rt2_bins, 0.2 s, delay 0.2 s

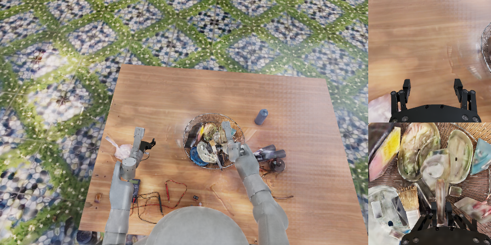R 621 -169 81, 50 10 -86, 18 -98 -1, 14. L 571 246 188, 82 -10 -57, -12 -99 0, 69. Camera 66 37 1327, 48 1 -88, 7 -100 3

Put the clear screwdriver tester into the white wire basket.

0 128 128 128 129 127 128 150 128 128 128 128 128 128 0
